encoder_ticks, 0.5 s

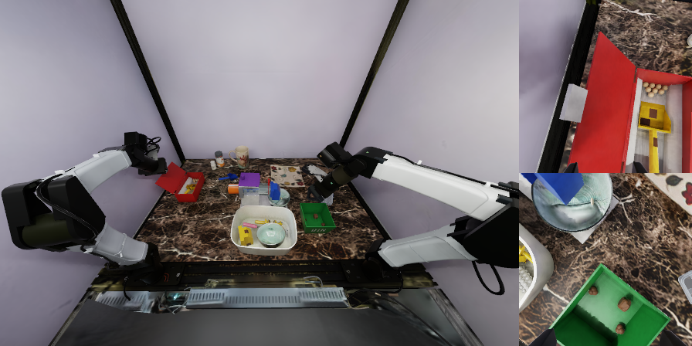R joints 38 74 69 -61 1 0, 232 -220 187, 32 24 -92, 61 -79 1, 72. L joints 13 82 69 -38 0 2, 379 482 197, 62 14 -78, 20 -98 -2, 37. Camera -170 14 643, 76 -1 -65, -1 -100 0
2486,2884,2830,1354,2054,2044,72,2191,2977,2837,1615,2043,2068,37

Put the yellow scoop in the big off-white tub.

2486,2884,2830,1354,2054,2044,72,2098,3028,2838,1507,2054,2059,36
